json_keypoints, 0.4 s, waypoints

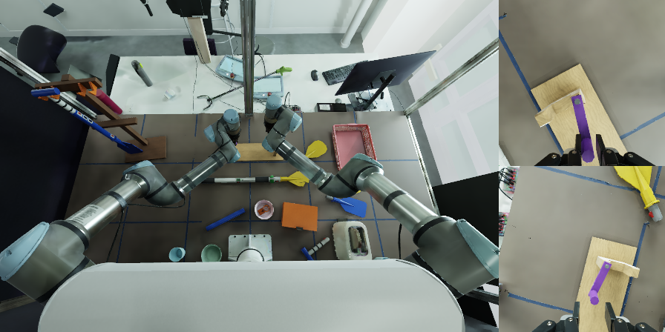R 727 -127 194, -1 0 -100, -97 -23 0, 35. L 695 84 133, 0 0 -100, 89 -46 0, 22. Camera 152 -4 1276, 32 0 -95, -2 -100 -1
{"right": {"points": [727.3, -127.6, 313.5, 753.3, -120.7, 193.4, 700.0, -133.2, 193.7]}, "left": {"points": [695.4, 83.3, 252.5, 713.6, 74.1, 132.4, 676.4, 93.5, 132.6]}}

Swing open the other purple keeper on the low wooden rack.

{"right": {"points": [727.3, -127.4, 313.7, 753.4, -120.5, 193.6, 700.0, -133.0, 193.9]}, "left": {"points": [725.6, 83.2, 256.6, 745.4, 78.7, 136.5, 704.8, 88.6, 136.7]}}
